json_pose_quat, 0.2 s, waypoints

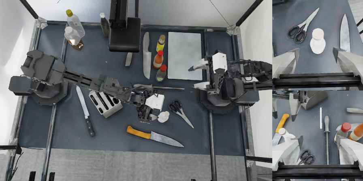R 1 -244 298, -1 81 -58, 100 1 0, 62. L -123 -116 189, -14 -67 -73, -98 20 0, 61. Camera -267 -27 1037, 26 1 -96, 5 -100 0
{"right": {"position": [0.001, -0.244, 0.298], "rotation": [0.326, -0.627, -0.630, -0.322], "gripper": 0.062}, "left": {"position": [-0.123, -0.116, 0.189], "rotation": [0.285, 0.587, -0.721, 0.234], "gripper": 0.061}}

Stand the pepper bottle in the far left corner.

{"left": {"position": [-0.125, -0.119, 0.196], "rotation": [0.289, 0.585, -0.719, 0.238], "gripper": 0.062}}
